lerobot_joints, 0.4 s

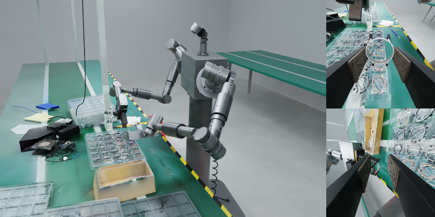R joints 130 -122 -67 -80 41 100 9, 482 33 180, -9 82 -56, 15 -55 -82, 27. L joints 63 55 -36 -112 -98 19 52, 417 113 137, 10 -89 -45, -99 -12 1, 43. Torso joints 204. Base. Head -15 52. Camera 556 1593 837, -18 -92 -34, -98 19 0
{"right_j1.pos": 129.5, "right_j2.pos": -122.3, "right_j3.pos": -66.6, "right_j4.pos": -80.2, "right_j5.pos": 41.2, "right_j6.pos": 99.9, "right_j7.pos": 8.7, "right_grip.pos": 34, "left_j1.pos": 62.7, "left_j2.pos": 55.0, "left_j3.pos": -36.0, "left_j4.pos": -111.6, "left_j5.pos": -98.3, "left_j6.pos": 18.6, "left_j7.pos": 51.5, "left_grip.pos": 55, "t1.pos": 203.6, "forward.pos": 0.0, "left.pos": 0.0, "turn_left.pos": 0.0, "pan.pos": -15.0, "tilt.pos": 52.0}

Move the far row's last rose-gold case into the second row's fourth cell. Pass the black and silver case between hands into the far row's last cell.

{"right_j1.pos": 123.2, "right_j2.pos": -125.2, "right_j3.pos": -63.5, "right_j4.pos": -73.2, "right_j5.pos": 59.3, "right_j6.pos": 92.2, "right_j7.pos": -0.4, "right_grip.pos": 35, "left_j1.pos": 76.1, "left_j2.pos": 75.5, "left_j3.pos": -60.8, "left_j4.pos": -92.7, "left_j5.pos": -124.4, "left_j6.pos": 44.1, "left_j7.pos": 93.4, "left_grip.pos": 41, "t1.pos": 203.6, "forward.pos": 0.0, "left.pos": 0.0, "turn_left.pos": 0.0, "pan.pos": -14.9, "tilt.pos": 51.9}
